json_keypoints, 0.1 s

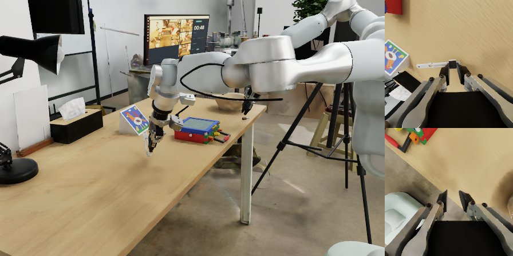R 502 -266 59, 31 19 -93, 64 -77 6, 31. L 686 241 47, 41 -19 -89, -58 70 -41, 17. Camera 121 1120 484, 40 -86 -33, -91 -42 0
{"right": {"points": [464.5, -288.8, 171.0, 485.7, -246.6, 57.8, 518.0, -285.7, 60.6]}, "left": {"points": [636.7, 263.5, 154.2, 675.0, 253.9, 39.4, 696.7, 227.7, 54.8]}}

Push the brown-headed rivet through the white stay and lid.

{"right": {"points": [477.2, -327.2, 171.5, 490.5, -286.2, 56.7, 525.2, -322.7, 58.7]}, "left": {"points": [630.0, 256.1, 153.5, 669.7, 233.4, 41.9, 684.5, 217.9, 52.9]}}
